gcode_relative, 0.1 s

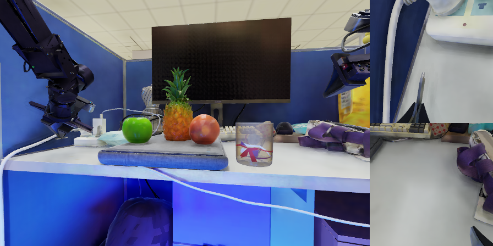R 278 -323 149, 90 0 -43, 0 -100 0, 87. L 475 356 51, 55 44 -71, 15 -89 -44, 4. Camera -30 -18 99, 100 1 -2, 1 -100 0

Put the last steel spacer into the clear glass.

T1 G91 G1 X0.0 Y0.0 Z0.0 A0.0 B0.0 C0.0 S87.8
T2 G91 G1 X-4.3 Y-10.3 Z8.5 A1.3 B1.5 C-3.2 S0.0
